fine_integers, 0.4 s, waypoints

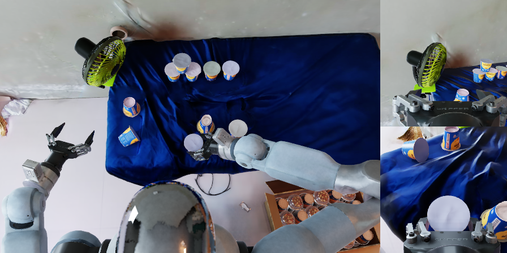R 421 -43 32, 34 58 -74, 87 -50 0, 69. L 415 328 209, 91 -26 -31, -27 -96 2, 104. Camera -3 -31 1159, 41 0 -91, 1 -100 0
42101,-4265,3163,-22865,-13204,-8832,6941,41463,32843,20890,23851,-3088,17295,10354

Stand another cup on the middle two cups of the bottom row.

42737,-4386,7057,-22954,-13096,-8856,3785,41464,32844,20891,23851,-3088,17295,10360
